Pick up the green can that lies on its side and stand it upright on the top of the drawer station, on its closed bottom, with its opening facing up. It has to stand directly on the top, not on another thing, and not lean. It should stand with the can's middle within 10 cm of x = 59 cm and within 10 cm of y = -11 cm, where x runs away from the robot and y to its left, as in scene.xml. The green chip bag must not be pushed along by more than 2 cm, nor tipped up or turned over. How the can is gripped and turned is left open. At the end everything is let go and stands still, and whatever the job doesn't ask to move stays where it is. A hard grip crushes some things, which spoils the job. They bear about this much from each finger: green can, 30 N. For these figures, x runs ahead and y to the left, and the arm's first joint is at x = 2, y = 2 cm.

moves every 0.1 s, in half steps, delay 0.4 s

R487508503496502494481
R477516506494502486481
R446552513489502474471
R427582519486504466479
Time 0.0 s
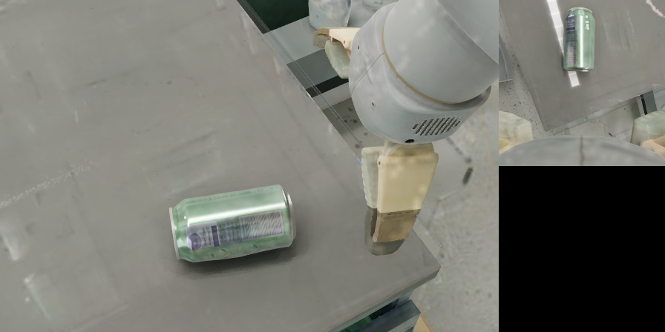C557 R519626335471594516521523405171e571591242

R425592515484502465470
R437586513483502467479
R458558508488500476486
R469528504493500483495
R485504499499500493500
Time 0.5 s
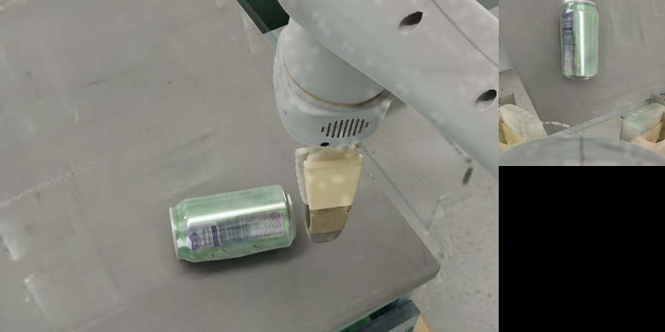C557 R510637338492599509519511402129e565592254

R487498498
R498496499
hold
hold
R492506498501500498500
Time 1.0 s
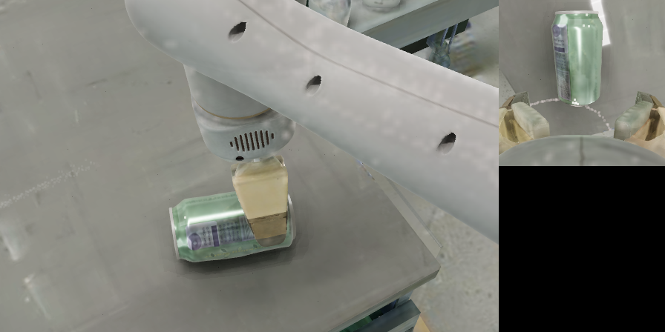C557 R502648340509600501518500402111e554591265

R484514496500500496500
R473532495500500491500
R467548494502500487500
R470558493501498485500
R478558495501498485500
R487552498502500487500
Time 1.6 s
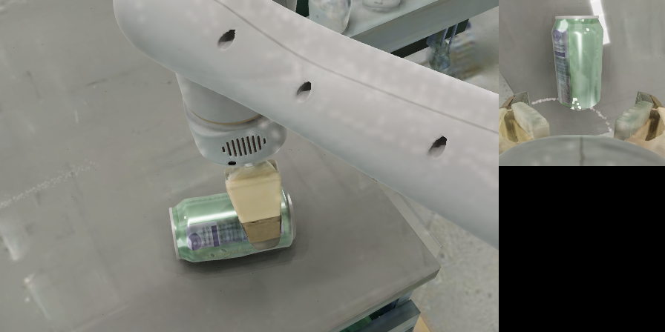C557 R500650339511599502518500402111e553591266

R494544499501500489500
R498528499501500494489
R496514500500498496489
R497508501501500498460
R498508499500500500460e491494495
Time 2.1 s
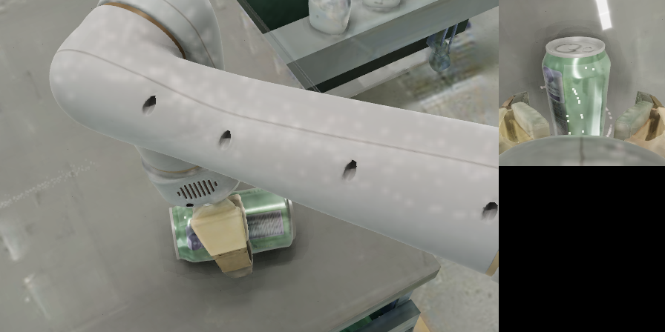C557 R495663338522597504518500402111e548591270

R500506500500500500472e492494494
R494496499500498500490
R496498498500498500493
R500498500500500500493
R500498500500500500493
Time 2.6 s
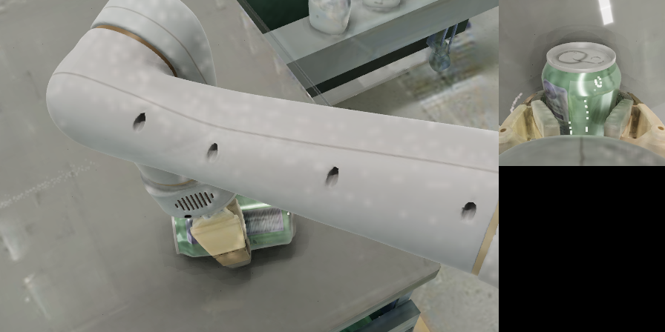C557 R496667339525597504517500402067e546591271

R500484500500500500505
R499468502
R493448505495498522500
R487436507491498545500
R494438517491502556500
R492450520490502560500
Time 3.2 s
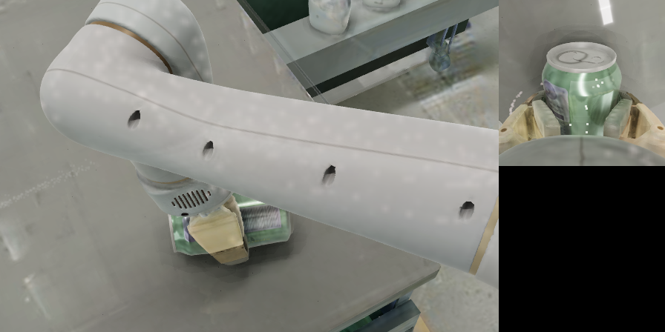C557 R495664338525597504518500402066e546591270

R491462522487502561500
R490472524487502561500
R489482526485502560500
R489488526485502560500
R488498528486502558500
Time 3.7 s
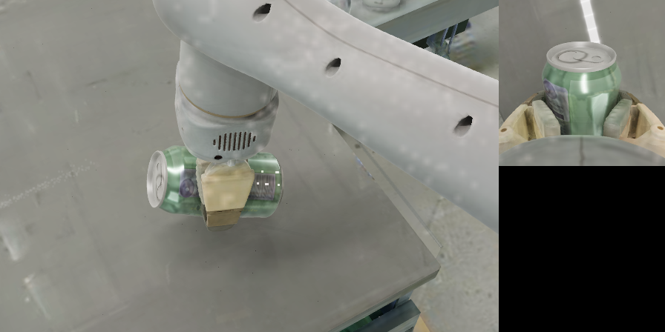C557 R490650340480598495522499402066e554591265

R490504529484502557500
R487514529482502558500
R484524530482502558500
R489536526484502548500
R493542523486502540500
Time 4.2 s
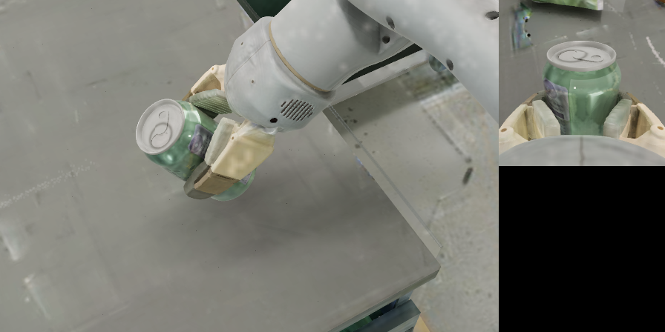C557 R483644345430570483524501403066e558593266

R496538516492500525500
R501538512494500512500
R500520504497502505500
R502510501
R502502501
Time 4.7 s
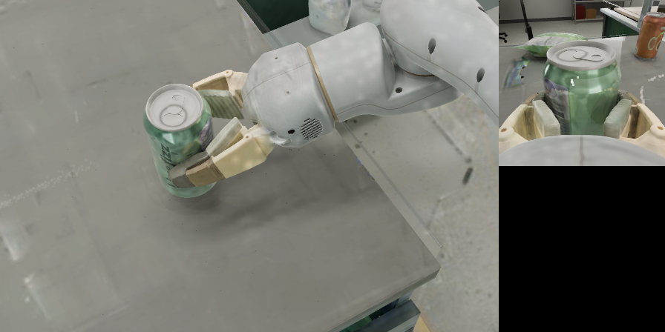C557 R479648351407529477525501403066e561600277

hold
hold
R502504501
R502510501
R500512500
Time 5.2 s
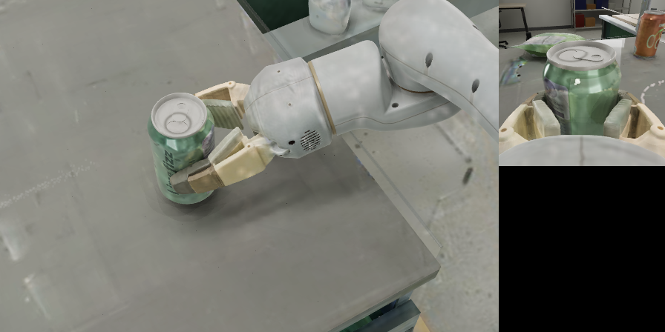C557 R479652352406525477524500403066e562603280

R499514502
R499514502
R500514500
R500514500
R502514501
R502514501
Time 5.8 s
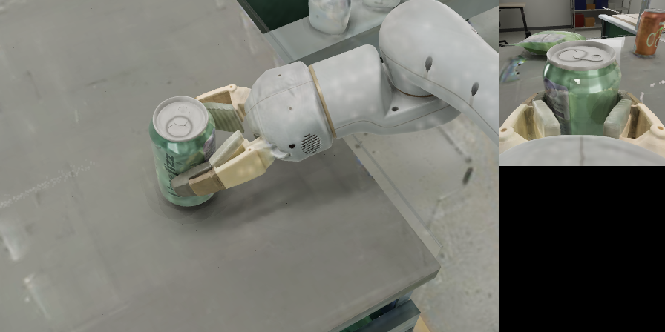C557 R479653352406525477524501403066e562603280

R500514500
R500518500
R500500500500500500500
hold
hold
